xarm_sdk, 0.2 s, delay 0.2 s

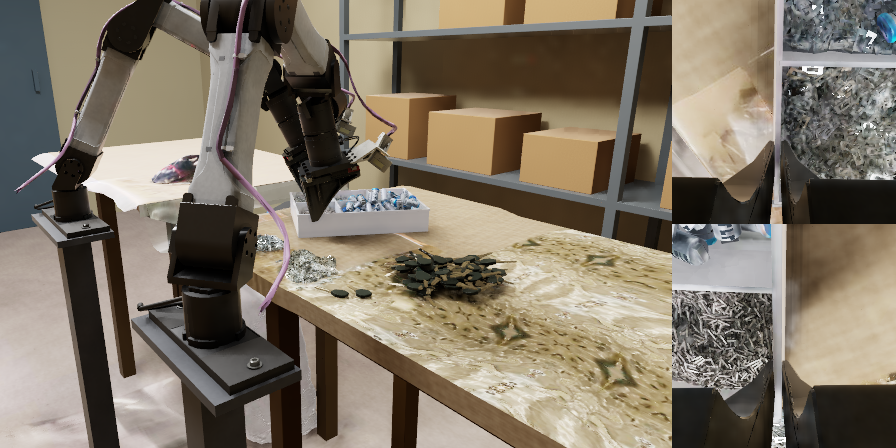R 323 -62 46, 23 -3 -97, -47 -88 -8, 4. L 407 85 54, 37 -26 -89, -48 -88 6, 3. Camera -233 -812 310, 60 75 -29, 78 -62 0
right.set_servo_cartesian([323.4, -62.0, 46.2, -175.3, -12.5, -29.2])
right.set_gripper_position(37)
left.set_servo_cartesian([407.3, 85.0, 54.0, 176.3, -26.6, -26.8])
left.set_gripper_position(31)

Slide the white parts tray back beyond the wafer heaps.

right.set_servo_cartesian([321.5, -64.2, 46.3, -176.0, -12.8, -28.5])
right.set_gripper_position(387)
left.set_servo_cartesian([403.6, 83.7, 53.8, 175.7, -26.5, -24.5])
left.set_gripper_position(381)
